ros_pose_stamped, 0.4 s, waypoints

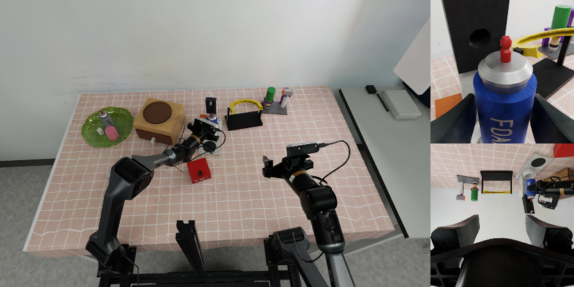R 205 -259 310, 82 12 -55, -15 99 0, 71. L 497 -66 122, 81 -53 -27, -54 -84 0, 46. Camera -158 -44 950, 55 -3 -83, -6 -100 0
right_pose: {position: {x: 0.2049, y: -0.2594, z: 0.3104}, orientation: {x: -0.064, y: 0.879, z: 0.034, w: 0.472}}
right_gripper: {position: 0.0710}
left_pose: {position: {x: 0.4968, y: -0.0660, z: 0.1218}, orientation: {x: 0.764, y: -0.225, z: 0.580, w: 0.174}}
left_gripper: {position: 0.0456}

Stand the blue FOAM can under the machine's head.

right_pose: {position: {x: 0.2049, y: -0.2594, z: 0.3104}, orientation: {x: -0.065, y: 0.878, z: 0.034, w: 0.473}}
right_gripper: {position: 0.0725}
left_pose: {position: {x: 0.5123, y: -0.0637, z: 0.0978}, orientation: {x: 0.783, y: -0.232, z: 0.554, w: 0.164}}
left_gripper: {position: 0.0343}
